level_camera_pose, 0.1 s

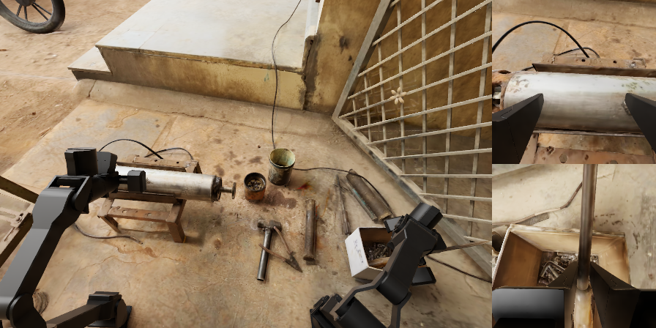R 509 731 225, 53 85 2, 3 1 -100, 10. L -365 591 420, 3 66 75, 100 0 -4, 86. Camera 863, 1 78 62, 100 -1 0
R627683306553585502503501400010 L409648355503566575600500496086

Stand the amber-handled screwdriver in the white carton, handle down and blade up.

R627684306554584502503501400000 L409648355504566575600500496086
